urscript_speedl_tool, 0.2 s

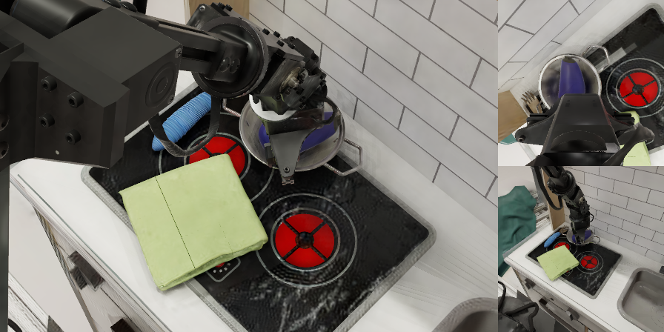R 27 595 382, 9 96 25, 14 24 -96, 30. Camera 649, 0 86 51, 100 0 0

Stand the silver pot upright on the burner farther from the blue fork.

speedl(in_tool([0.016, 0.045, 0.000, 0.29, -0.26, -0.09]), a=5)
rq_move(140)
